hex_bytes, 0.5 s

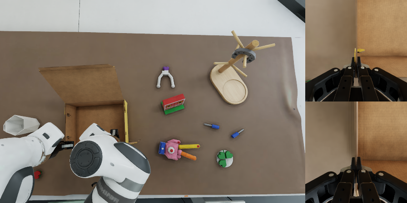R -126 669 -80, -1 100 -5, -6 5 100, 4. L -339 668 -75, -1 100 -1, 100 1 6, 6. Camera 751, 2 99 15, 100 -2 0

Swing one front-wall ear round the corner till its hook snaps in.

7F18007FB7FD7DD803ACB8007EF7FE8127FF7F7FEF
